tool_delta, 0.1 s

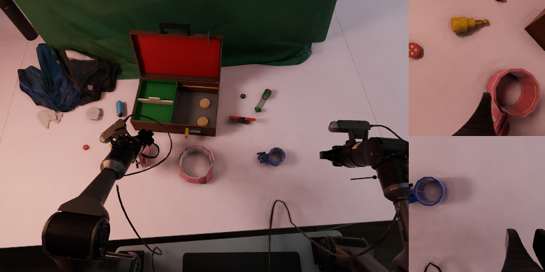R 364 735 269, 1 95 31, 100 0 -4, 20. L -245 827 345, -16 90 40, 75 -15 64, 65. Camera 903, -2 91 42, 100 2 0

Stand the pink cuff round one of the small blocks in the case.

R500500500 L492499501500501497501
